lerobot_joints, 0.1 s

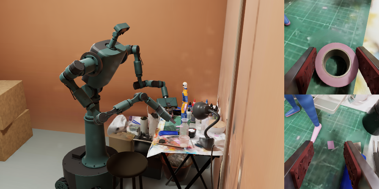R joints 159 -93 33 79 13 -61 -153, 727 -67 75, 60 42 -68, 57 -82 0, 32. L joints -123 -83 135 -107 -17 56 12, 653 106 25, 41 -64 -65, -84 -54 -1, 40. Base. Camera 1144 -1615 844, -36 87 -34, 92 38 0
{"right_j1.pos": 159.2, "right_j2.pos": -93.1, "right_j3.pos": 33.5, "right_j4.pos": 79.0, "right_j5.pos": 12.8, "right_j6.pos": -60.9, "right_j7.pos": -153.4, "right_grip.pos": 38, "left_j1.pos": -123.0, "left_j2.pos": -83.4, "left_j3.pos": 135.5, "left_j4.pos": -107.1, "left_j5.pos": -16.9, "left_j6.pos": 56.3, "left_j7.pos": 11.9, "left_grip.pos": 47, "forward.pos": 0.0, "left.pos": 0.0, "turn_left.pos": 0.0}

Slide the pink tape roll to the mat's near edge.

{"right_j1.pos": 159.2, "right_j2.pos": -93.1, "right_j3.pos": 33.5, "right_j4.pos": 79.0, "right_j5.pos": 12.8, "right_j6.pos": -60.9, "right_j7.pos": -153.4, "right_grip.pos": 37, "left_j1.pos": -122.8, "left_j2.pos": -83.4, "left_j3.pos": 135.4, "left_j4.pos": -106.6, "left_j5.pos": -16.9, "left_j6.pos": 55.7, "left_j7.pos": 12.2, "left_grip.pos": 44, "forward.pos": -0.2, "left.pos": 0.2, "turn_left.pos": 0.0}
